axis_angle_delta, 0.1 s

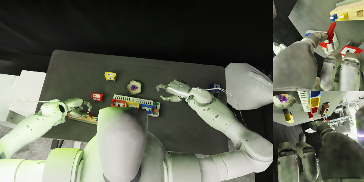R 395 -175 207, 7 62 -78, -86 -36 -36, 26, tips -50 -74 198, -48 -107 197, -29 -73 101, -9 -77 96, 10 -85 87. L 304 218 122, -28 -54 -79, 95 -5 -30, 9, tips -40 88 190, -42 105 191, -23 80 98, -2 81 92, 15 86 84. Camera 33 -36 1199, 35 -1 -94, 1 -100 1

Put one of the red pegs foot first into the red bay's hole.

right position: -1.8 5.4 0.9; rotation: 0.18 -0.83 0.53 14.1; gripper: 2.6
left position: 0.8 -2.1 0.8; rotation: -0.48 0.82 0.32 15.7; gripper: 0.0; thumb: 0.0 0.0 0.0; index: 0.0 0.0 0.0
